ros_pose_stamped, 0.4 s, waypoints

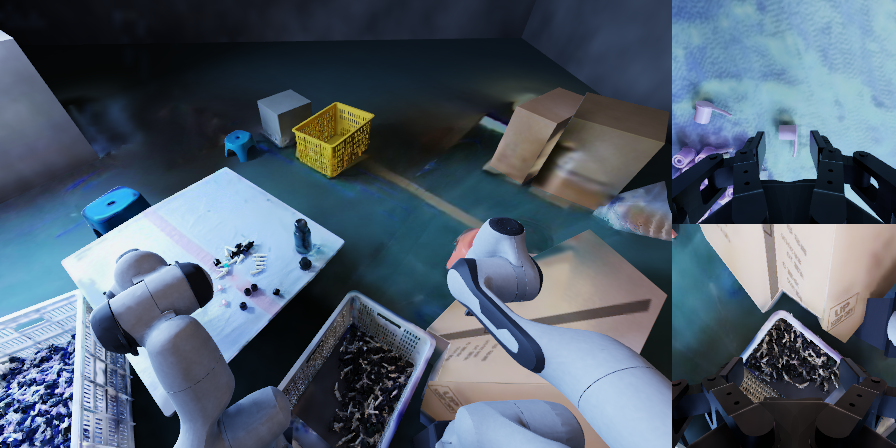R 326 -299 311, 0 -3 -100, -100 -5 0, 85. L 459 722 47, -1 0 -100, -55 83 0, 41. Camera -89 80 1114, 67 -1 -74, -2 -100 -1
right_pose: {position: {x: 0.3264, y: -0.2988, z: 0.3111}, orientation: {x: 0.724, y: -0.690, z: 0.009, w: 0.011}}
right_gripper: {position: 0.0850}
left_pose: {position: {x: 0.4594, y: 0.7222, z: 0.0465}, orientation: {x: 0.289, y: -0.957, z: 0.000, w: 0.003}}
left_gripper: {position: 0.0406}

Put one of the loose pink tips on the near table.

left_pose: {position: {x: 0.4594, y: 0.7232, z: 0.0196}, orientation: {x: 0.289, y: -0.957, z: 0.000, w: 0.003}}
left_gripper: {position: 0.0405}
